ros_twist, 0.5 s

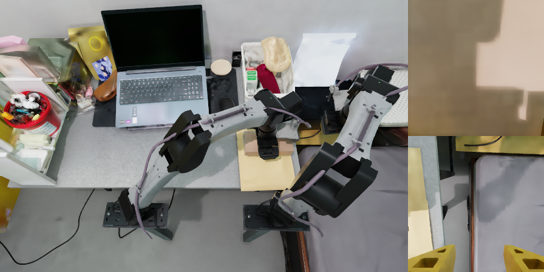R 238 -399 183, 18 -12 -98, 2 -99 13, 39. L 239 -211 77, 2 -19 -98, -100 -4 -1, 80. Camera -139 -17 857, 46 3 -89, 2 -100 -2

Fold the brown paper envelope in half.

right_twist: {linear: {x: 0.000, y: -0.009, z: 0.014}, angular: {x: 0.00, y: 0.00, z: 0.00}}
right_gripper: {position: 0.040}
left_twist: {linear: {x: 0.000, y: -0.015, z: -0.029}, angular: {x: 0.01, y: 0.01, z: 0.00}}
left_gripper: {position: 0.070}
